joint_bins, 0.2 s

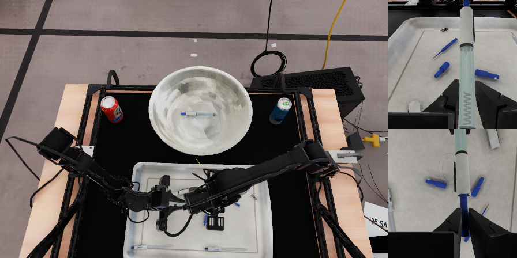R joints 21 123 115 -75 3 22, -149 -42 127, 2 13 -99, 100 -2 1, 6. L joints -31 107 34 50 -29 -11, -148 50 71, 0 -94 -34, -100 0 -1, 13. Camera -307 12 1024, 43 1 -90, 2 -100 0

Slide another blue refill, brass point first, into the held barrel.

127 132 132 128 128 127 0 128 128 128 128 128 128 0
